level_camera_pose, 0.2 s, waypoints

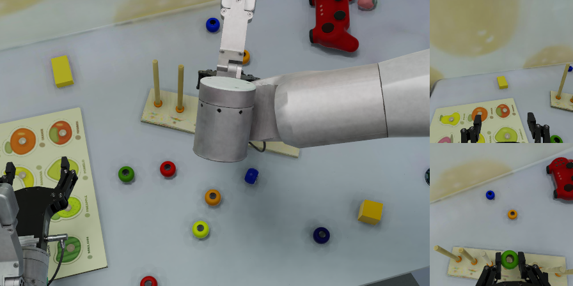R 22 702 425, 5 74 67, 99 4 -12, 25. L -255 718 278, -10 25 96, 99 0 10, 70. Camera 842, 0 91 41, 100 0 0
R506676356505574567599504488025 L436680319490525596599500510070

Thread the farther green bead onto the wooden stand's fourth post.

R506677356505574567599504488018
